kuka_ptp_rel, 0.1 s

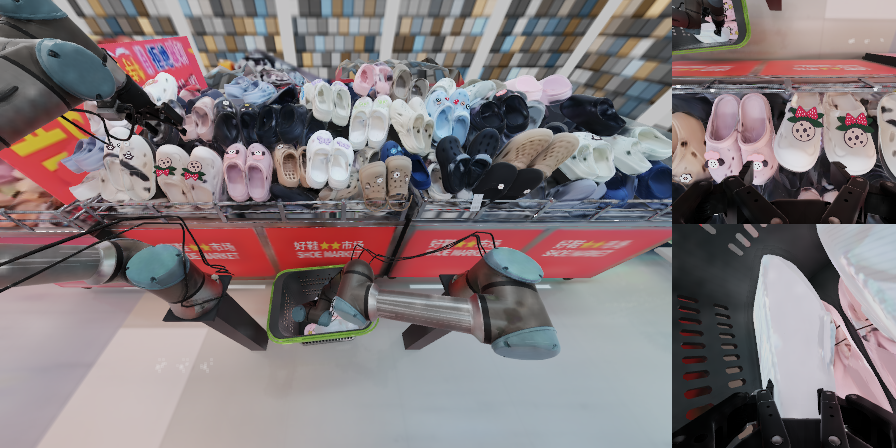R joints 162 22 45 -146 -123 8, 192 86 145, 46 -33 -83, -79 28 -55, 44. L joints 73 -126 113 -103 -82 -15, 375 538 1148, 46 1 -89, 0 100 1, 88. Camera -263 0 1399, 68 0 -73, 0 -100 0

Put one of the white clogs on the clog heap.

R: PTP_REL {A1 0.04, A2 -1.08, A3 1.57, A4 -0.48, A5 0.00, A6 0.07}
R: GRIP(4.3)
